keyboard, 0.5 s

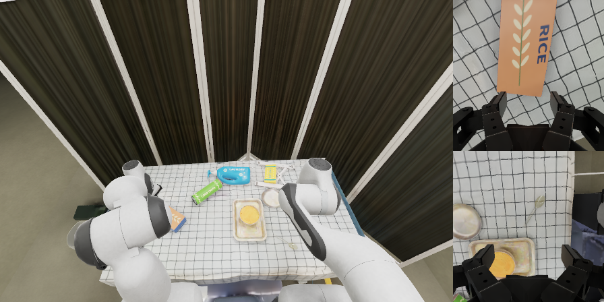R 284 827 413, -2 100 -1, -4 -1 -100, 85. L -437 990 559, 0 100 -1, -43 -1 -90, 56. Camera 1127, -2 72 69, 100 2 0

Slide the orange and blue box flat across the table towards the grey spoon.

L> a24 f18 w17 e3
